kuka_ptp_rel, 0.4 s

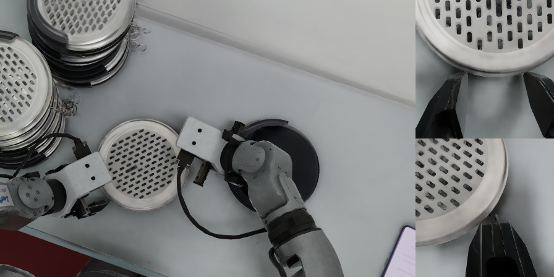R joints -60 -17 61 31 21 19 43, 281 71 11, -1 68 -73, 100 4 2, 0. L joints 21 82 -13 -40 -58 33 7, 157 175 16, 39 -32 -86, -61 -80 2, 50. Camera 147 -23 991, 16 8 -98, 43 -90 0

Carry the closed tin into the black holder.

R: PTP_REL {A1 -1.77, A2 -3.62, A3 -1.41, A4 -9.13, A5 2.32, A6 7.39, A7 0.35}
L: PTP_REL {A1 11.68, A2 6.93, A3 13.73, A4 -4.00, A5 -7.37, A6 -2.65, A7 1.00}
L: GRIP(50.3)
